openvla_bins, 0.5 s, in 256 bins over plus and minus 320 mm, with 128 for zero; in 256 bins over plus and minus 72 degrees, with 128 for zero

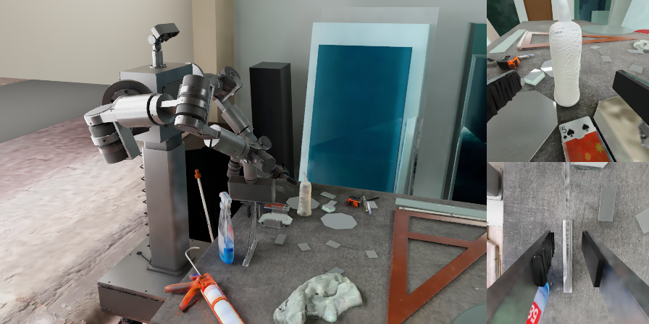R 40 198 1663, 7 80 60, 97 8 -22, 28. L 203 108 1976, 79 44 -43, -57 29 -77, 95. Camera 896, 0 -94 -34

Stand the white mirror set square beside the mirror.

128 125 128 128 125 127 0 128 128 128 128 128 128 255
